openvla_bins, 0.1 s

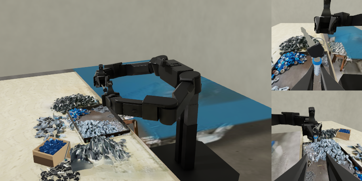R -202 -34 1895, 19 34 -92, -98 7 -18, 35. L -170 35 1786, -39 -17 91, 92 -14 37, 12. Base. Camera 802, 0 -94 -34

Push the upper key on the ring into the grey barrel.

126 124 136 127 133 130 92 127 130 130 120 130 124 0 128 128 128
